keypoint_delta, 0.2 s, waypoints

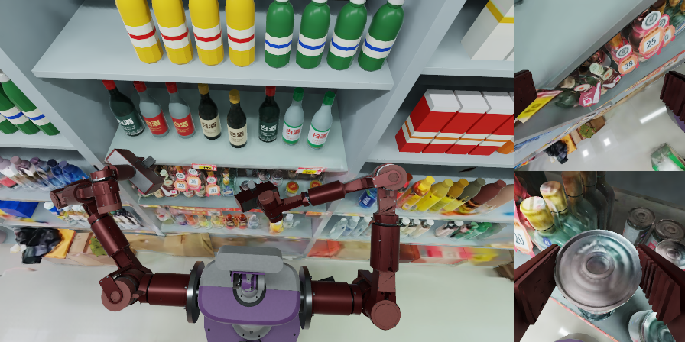R -36 1036 569, -36 59 72, 90 1 44, 51. L -371 813 512, 2 82 57, 75 37 -56, 92. Camera 1194, 0 85 53, 100 -1 0

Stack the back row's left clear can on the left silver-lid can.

R499502498511501504491500495 L500500500500500500500500500
